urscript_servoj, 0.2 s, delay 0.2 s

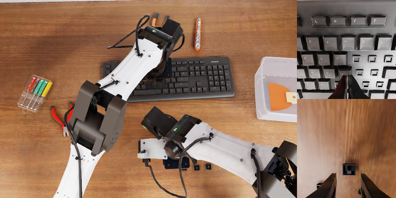R joints 48 96 52 -45 1 -44, 187 -47 34, 2 1 -100, 100 2 2, 27. L joints -32 141 123 -68 -4 -32, 427 0 39, 7 3 -100, 1 -100 -2, 3. Camera 27 35 897, 36 -2 -93, -3 -100 1
servoj([0.8318, 1.6794, 0.9154, -0.7843, 0.0103, -0.7732]) # right
rq_move(181) # right
servoj([-0.5669, 2.4579, 2.1520, -1.1891, -0.0710, -0.5646]) # left
rq_move(247) # left

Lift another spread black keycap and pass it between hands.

servoj([0.8321, 1.7032, 0.9126, -0.7648, 0.0160, -0.7643]) # right
rq_move(183) # right
servoj([-0.5591, 2.4771, 2.1677, -1.1861, -0.0554, -0.5573]) # left
rq_move(255) # left
